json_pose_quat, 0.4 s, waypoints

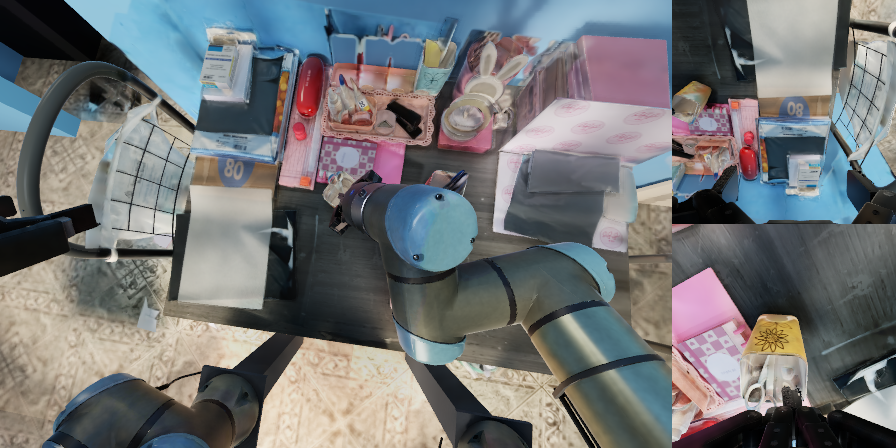R 496 82 166, 28 35 -89, -87 49 -9, 1. L 380 361 439, 49 0 -87, 0 100 0, 88. Camera 364 45 688, 15 9 -98, 13 -99 -7
{"right": {"position": [0.496, 0.082, 0.166], "rotation": [0.217, -0.501, 0.834, 0.077], "gripper": 0.001}, "left": {"position": [0.380, 0.361, 0.439], "rotation": [0.254, -0.001, 0.967, -0.001], "gripper": 0.088}}

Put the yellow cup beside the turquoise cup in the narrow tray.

{"right": {"position": [0.476, 0.083, 0.164], "rotation": [0.218, -0.519, 0.822, 0.080], "gripper": 0.000}}
